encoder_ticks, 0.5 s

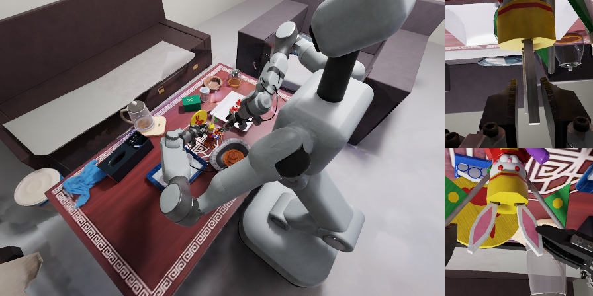R joints 26 63 -85 128 -56 -11 -76, 405 5 230, 62 17 -76, -26 97 0, 99. L joints 16 -40 39 -83 136 1 -47, 488 40 196, 13 -90 -41, 99 14 0, 15. Camera -49 535 1035, 36 -43 -83, -76 -65 0
2344,2761,1079,3503,1411,1918,1185,99,2227,1593,2496,1109,3595,2057,1512,15

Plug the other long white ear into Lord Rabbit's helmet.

2344,2761,1079,3503,1411,1918,1185,100,2208,1701,2463,1064,3545,2060,1441,78
